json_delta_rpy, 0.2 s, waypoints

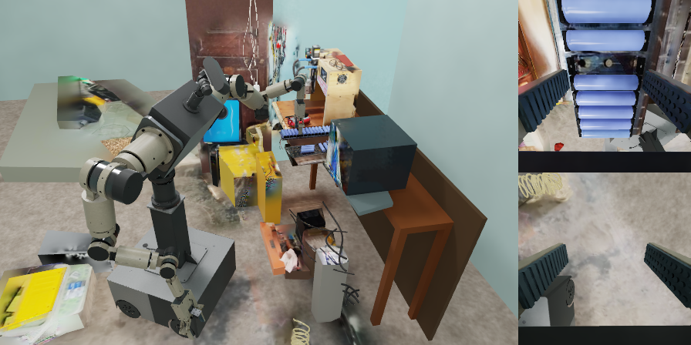R 403 -440 -237, 30 -2 -95, -2 -100 2, 76. L 458 726 67, 0 -1 -100, 51 -86 1, 74. Base. Head 52 58. Camera 940 -1171 1127, -29 77 -57, 93 36 0

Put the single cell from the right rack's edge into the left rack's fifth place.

{"right": {"position": {"x": -0.3, "y": -0.1, "z": 0.0}}, "left": {"position": {"x": -0.9, "y": -0.3, "z": 5.2}, "rotation": {"roll": -0.1, "pitch": 0.2, "yaw": 0.0}, "grip": 1.00}, "head": {"pan": -0.1, "tilt": 0.0}}
